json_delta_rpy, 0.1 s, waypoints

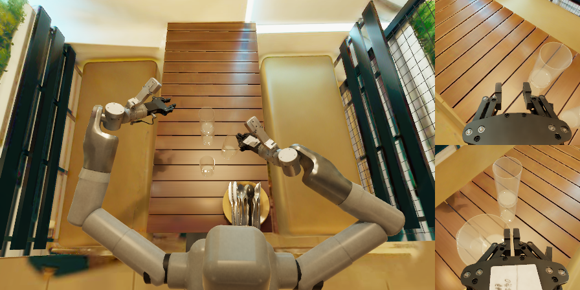R 474 -27 353, 59 59 -54, 71 -70 1, 4. L 607 263 365, 60 -59 -54, -70 -71 0, 29. Camera 68 54 1231, 39 0 -92, 4 -100 1

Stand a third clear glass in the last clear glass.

{"right": {"position": {"x": -19.2, "y": 42.7, "z": -13.0}, "rotation": {"roll": -1.4, "pitch": 1.6, "yaw": 0.5}, "grip": 0.00}, "left": {"position": {"x": -0.2, "y": -0.4, "z": -0.1}, "rotation": {"roll": -0.1, "pitch": 0.0, "yaw": -0.1}, "grip": 0.43}}
